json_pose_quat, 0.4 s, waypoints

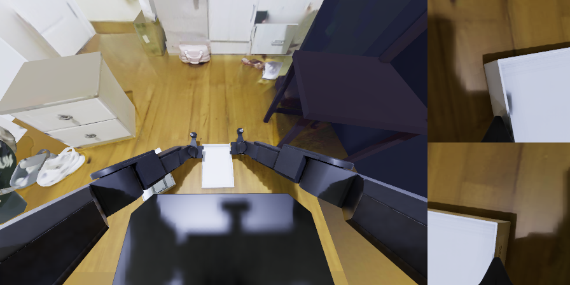R 589 -83 49, 41 38 -83, 16 -93 -34, 0. L 571 99 35, 39 -37 -84, -16 -93 33, 0. Base. Camera 217 26 761, 50 0 -86, 0 -100 0
{"right": {"position": [0.589, -0.083, 0.049], "rotation": [0.188, -0.956, -0.041, -0.221], "gripper": 0.000}, "left": {"position": [0.571, 0.099, 0.035], "rotation": [0.182, 0.959, -0.045, 0.212], "gripper": 0.000}, "base": [0.000, 0.000, 0.000]}

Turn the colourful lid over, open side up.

{"right": {"position": [0.577, -0.100, 0.041], "rotation": [0.184, -0.960, -0.039, -0.210]}, "left": {"position": [0.573, 0.113, 0.038], "rotation": [0.182, 0.959, -0.042, 0.212]}}
